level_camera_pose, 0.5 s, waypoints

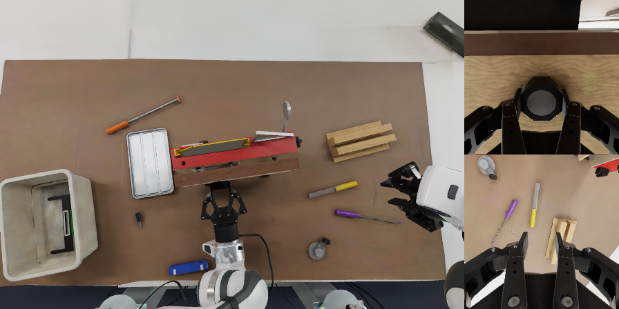R 373 551 -11, -3 100 8, -40 -9 91, 39. L -17 753 5, -14 -3 99, -99 0 -14, 51. Camera 885, 2 99 13, 100 -3 0
R593638247497600508460491591039 L496688251486497599401500486051

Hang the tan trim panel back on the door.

R593638247496600508460491591040 L496689254486499599401500486012
